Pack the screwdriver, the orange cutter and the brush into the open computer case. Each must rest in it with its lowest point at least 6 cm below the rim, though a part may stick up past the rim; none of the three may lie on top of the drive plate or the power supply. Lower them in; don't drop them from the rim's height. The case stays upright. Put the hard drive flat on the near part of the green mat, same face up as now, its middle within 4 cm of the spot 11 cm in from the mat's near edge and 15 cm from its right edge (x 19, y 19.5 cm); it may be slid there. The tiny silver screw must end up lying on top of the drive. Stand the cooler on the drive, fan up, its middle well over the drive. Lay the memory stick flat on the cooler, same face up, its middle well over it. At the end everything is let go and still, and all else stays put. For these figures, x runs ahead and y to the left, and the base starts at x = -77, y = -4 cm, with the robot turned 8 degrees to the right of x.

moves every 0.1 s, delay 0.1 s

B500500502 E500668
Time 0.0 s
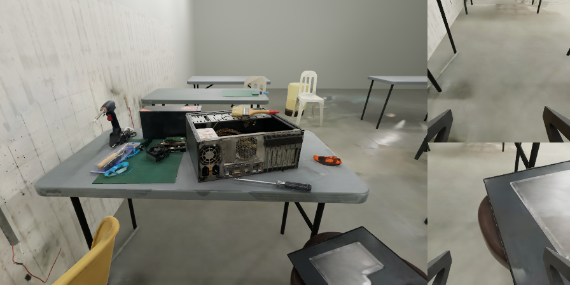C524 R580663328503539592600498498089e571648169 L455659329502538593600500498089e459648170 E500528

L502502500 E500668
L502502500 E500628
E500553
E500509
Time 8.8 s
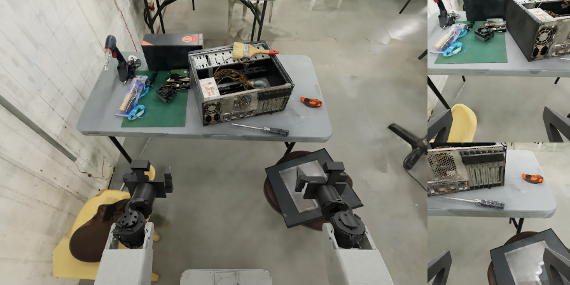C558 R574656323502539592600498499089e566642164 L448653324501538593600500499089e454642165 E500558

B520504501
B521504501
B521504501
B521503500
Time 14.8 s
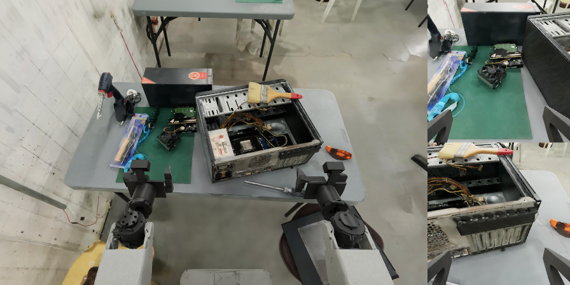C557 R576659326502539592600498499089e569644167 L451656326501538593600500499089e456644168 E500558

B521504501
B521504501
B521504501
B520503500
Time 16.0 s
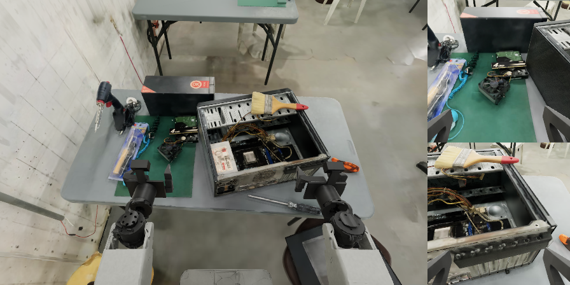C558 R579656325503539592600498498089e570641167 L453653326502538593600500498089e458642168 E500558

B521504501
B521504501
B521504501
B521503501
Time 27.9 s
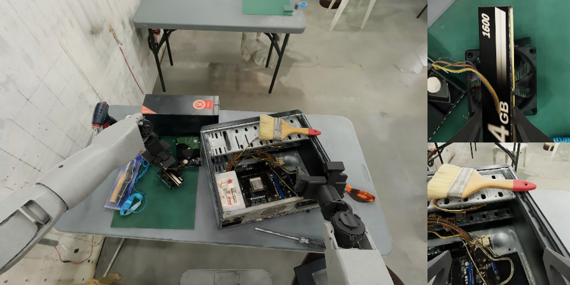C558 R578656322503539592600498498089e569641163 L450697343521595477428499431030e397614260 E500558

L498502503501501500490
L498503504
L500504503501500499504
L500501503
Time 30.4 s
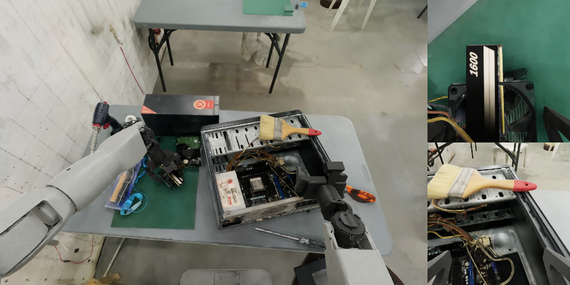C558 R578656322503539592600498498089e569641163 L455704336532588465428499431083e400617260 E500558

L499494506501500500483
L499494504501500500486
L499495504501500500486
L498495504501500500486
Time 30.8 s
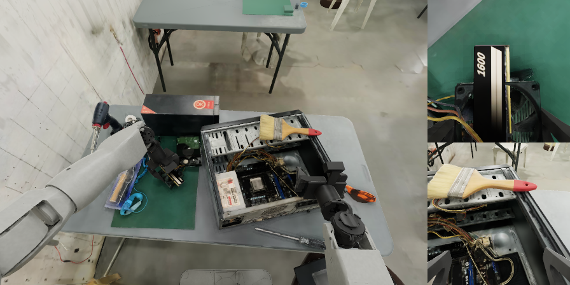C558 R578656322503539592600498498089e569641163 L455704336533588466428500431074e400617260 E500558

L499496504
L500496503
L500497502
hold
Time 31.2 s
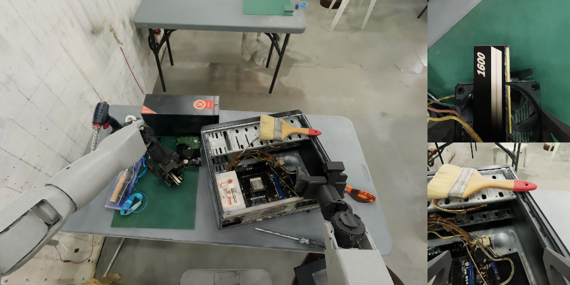C558 R578656322503539592600498498089e569641163 L455703337533589467428501431074e400617261 E500558

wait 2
L500485499
L500472499
L500467504500497500490
L501470511501494500490
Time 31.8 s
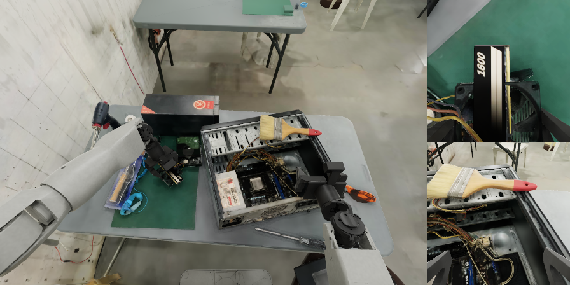C558 R578656322503539592600498498089e569641163 L455697337533588466428500430074e398615260 E500558

L505482517500488500490
L509492520500483500490
L511498522499480500490e506499506
L513500523499480499490e508500507
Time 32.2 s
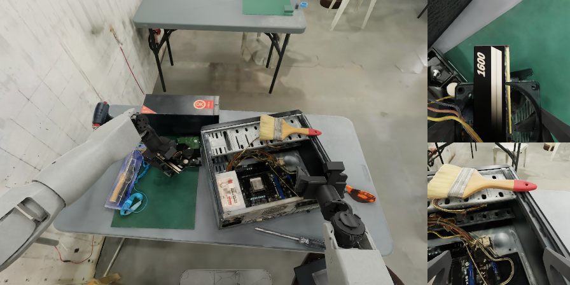C558 R578656322503539592600498498089e569641163 L455691344538589473442500419074e397614261 E500558

L513498524500481499490
L512497525500481500490
L511498524500481500490
L513500523500481499490
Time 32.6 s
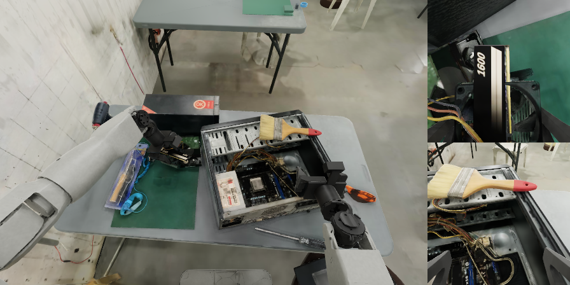C558 R578656322503539592600498498089e569641163 L459691353543589484467499406074e400615263 E500558

L514500523500481499490
L513500521499481499490
L509501512499488500490
L509502510499489500490
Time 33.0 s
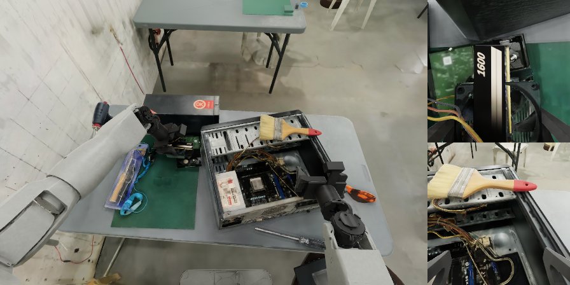C558 R578656322503539592600498498089e569641163 L462691363546589496492500400074e404617265 E500558

L508504511499488500490
L508503511500488499490
L509505506500494499490
L505508502
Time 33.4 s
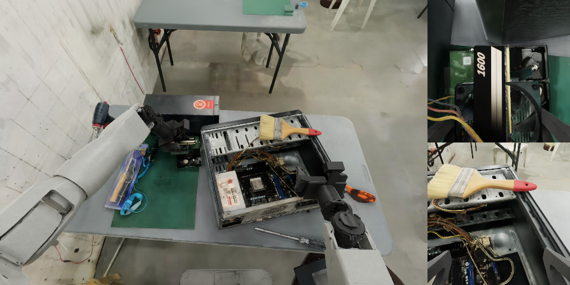C558 R578656322503539592600498498089e569641163 L465692367547588503506500400074e407618265 E500558

L506507501
L505507501
L504506501
L504506502
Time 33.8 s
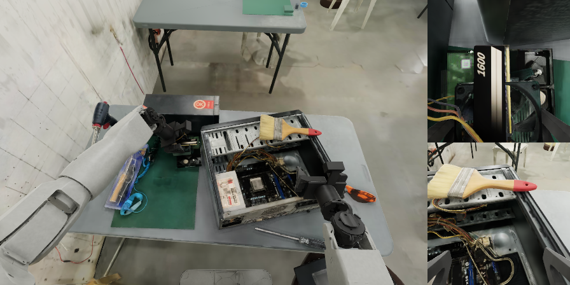C558 R578656322503539592600498498089e569641163 L466695367547588503507499400074e409620266 E500558

L504504501
L503501501500500500516
L503498501500501500516
L502498501500500500514
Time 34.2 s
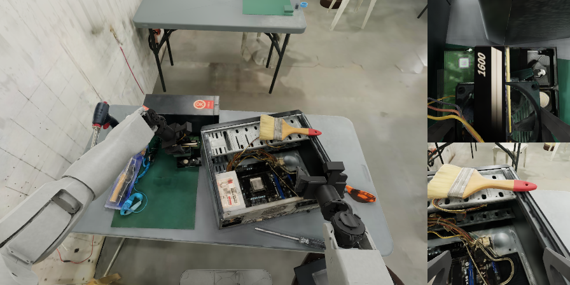C558 R578656322503539592600498498089e569641163 L466697368547588503507499400082e410620266 E500558

hold
L501502498
L501502498
hold
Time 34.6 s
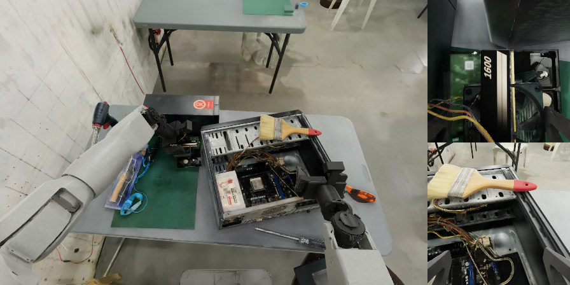C558 R578656322503539592600498498089e569641163 L467696369547588503507500400089e410620267 E500558

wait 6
L496499499
L492499498
L490500497
L489500498
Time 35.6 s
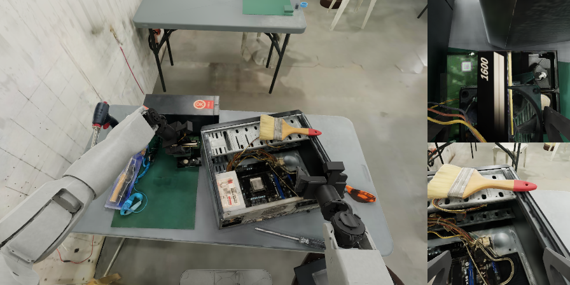C558 R578656322503539592600498498089e569641163 L467697368547588503507499400089e410620266 E500558

L491499499500500500471
L495498500500500500471
L499497501500500500483
L499498501500500500486
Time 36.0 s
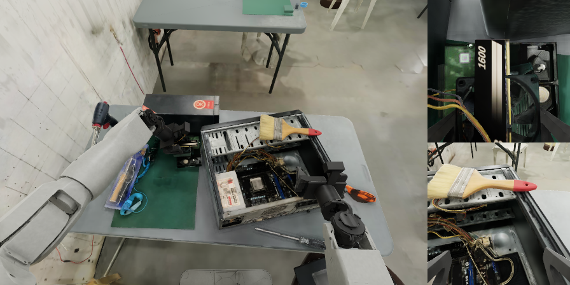C558 R578656322503539592600498498089e569641163 L465697367547588503507499400074e409620266 E500558

L499498501501500500486
L500498500501501500486
L501494502500499500490
L503489504500498500490
L506490506500496500490
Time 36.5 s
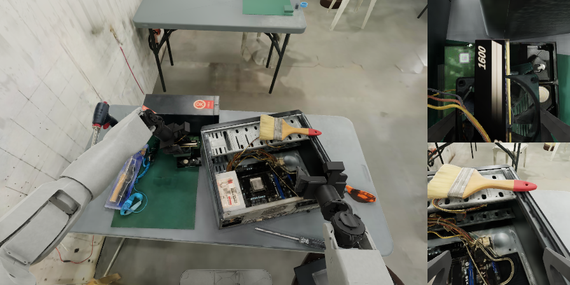C558 R578656322503539592600498498089e569641163 L465697367547588503508499400074e409620266 E500558

L508493507501496499490
L508495508501496499490
L507497506501497499490
L507500504
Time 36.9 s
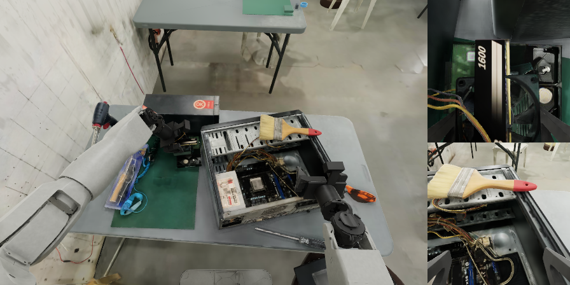C558 R578656322503539592600498498089e569641163 L465696369546589505513499401074e410620266 E500558

L506502503
L503502503
L502499503500500500516
L502497502500500500516
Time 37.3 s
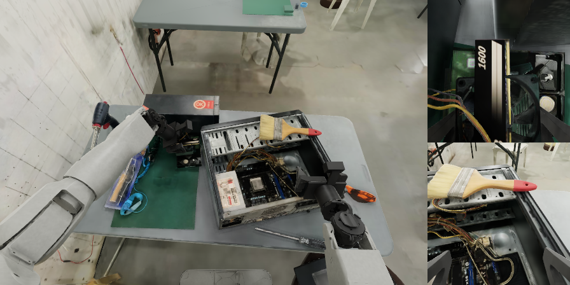C558 R578656322503539592600498498089e569641163 L467697369546588506513499401075e411621266 E500558

L502497502500500500514
L501497502
L502498501
L501498501
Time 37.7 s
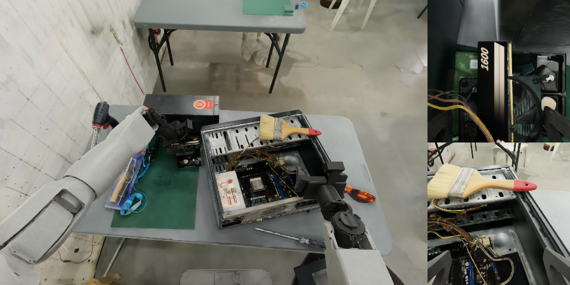C558 R578656322503539592600498498089e569641163 L467697370547588506513499401089e411621266 E500558

hold
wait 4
L500486500
L500474499
L499473486500501505460
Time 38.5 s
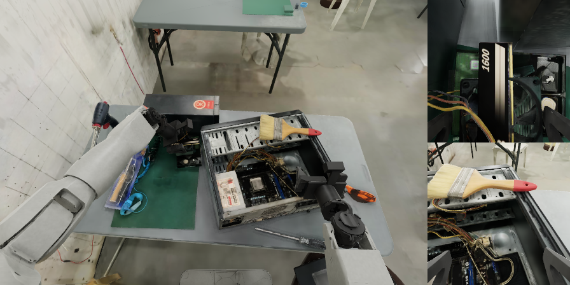C558 R578656322503539592600498498089e569641163 L468695370546588505514499401089e410620266 E500558

L495477476501502510460
L491489465500504513460
L492499460498504513472
L495503466498503511488
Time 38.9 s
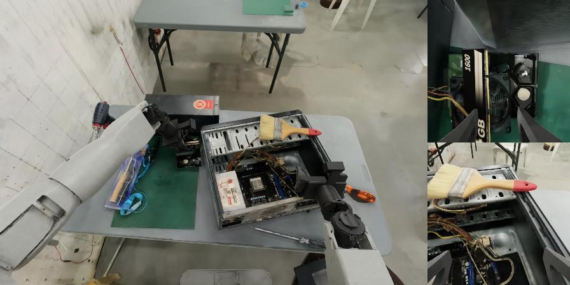C558 R578656322503539592600498498089e569641163 L467687362535593505511501401034e403617263 E500558

L496505474499502508500
L496506481499501507500
L496507483499501506500
L497507485499501505500
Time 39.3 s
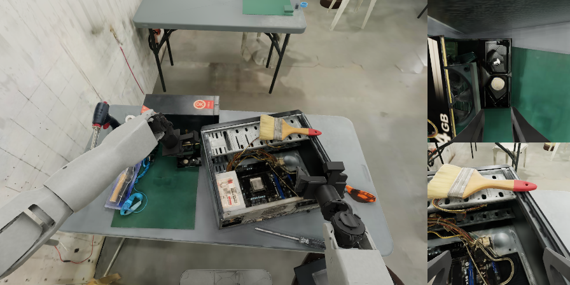C558 R578656322503539592600498498089e569641163 L466689352524597503508501400026e399616259 E500558

L499507491
L499508496
L499508498
L499508498
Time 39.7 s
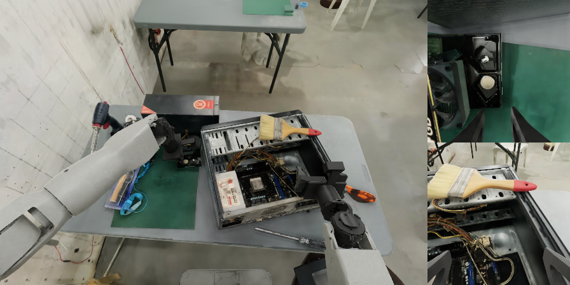C558 R578656322503539592600498498089e569641163 L466692350521598502507500400026e398616258 E500558

L499509498
L501509497
L501505498
L500503498
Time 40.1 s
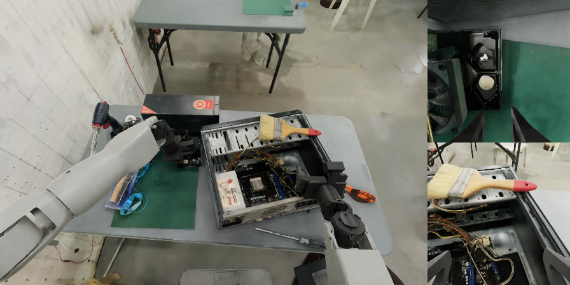C558 R578656322503539592600498498089e569641163 L465695349521598502507500400026e399617258 E500558

hold
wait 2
L500503499
L500505499
L500507499
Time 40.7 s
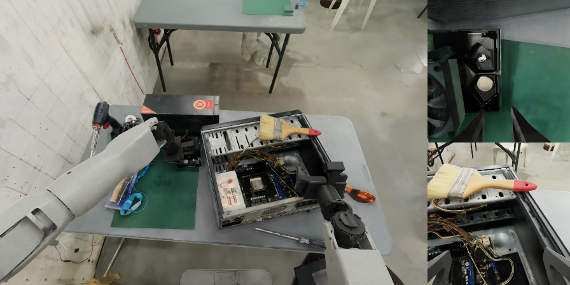C558 R578656322503539592600498498089e569641163 L465696349521598502507500400026e399618258 E500558

L501507498
L501507498
L501507499500501500500
L500506499
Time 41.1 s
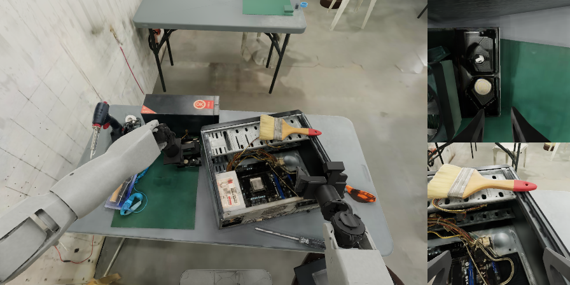C558 R578656322503539592600498498089e569641163 L465699349521598502507500400026e400619257 E500558

L500506499
L500506499
L500506499
L501507499
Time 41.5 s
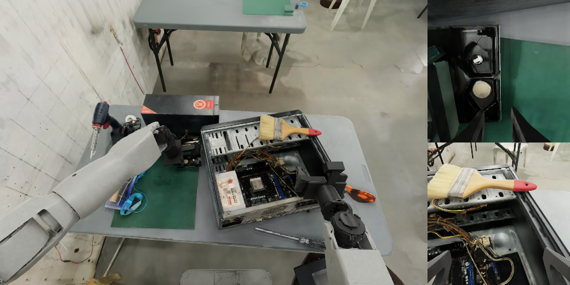C558 R578656322503539592600498498089e569641163 L465701349521598502507500400026e401619257 E500558

L501507499
L501505499
L501505499
L500505500
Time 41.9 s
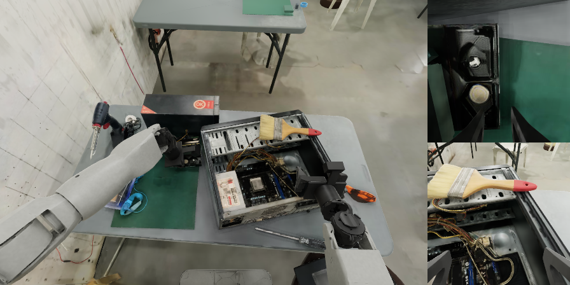C558 R578656322503539592600498498089e569641163 L465704348521598501506500400026e402620257 E500558

L500506500
L500506499
L500505499
L500505499
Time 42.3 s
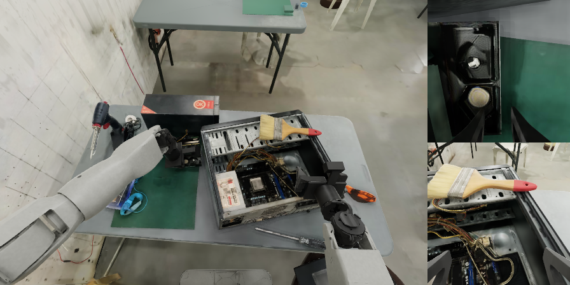C558 R578656322503539592600498498089e569641163 L465706349521598502506500400026e403621257 E500558

L500500500
hold
hold
hold
L500501500500500500474
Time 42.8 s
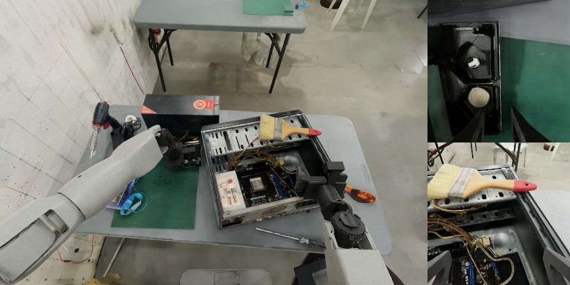C558 R578656322503539592600498498089e569641163 L465706349521598501506500400026e403621257 E500558

L500500500500500500474
L500500497499500500486
hold
hold
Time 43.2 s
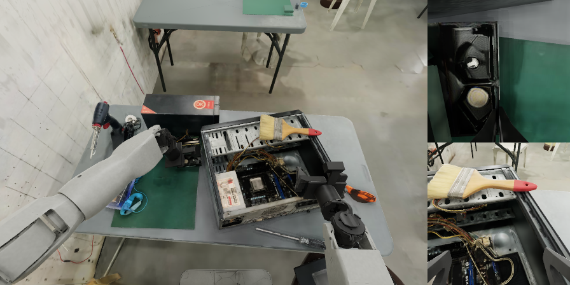C558 R578656322503539592600498498089e569641163 L465706349521598501506499400003e403621258 E500558

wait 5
L494501496500500509497
L489502492500500517497
L487497490499501518497
L487493487497500513497
L486491476497500506497
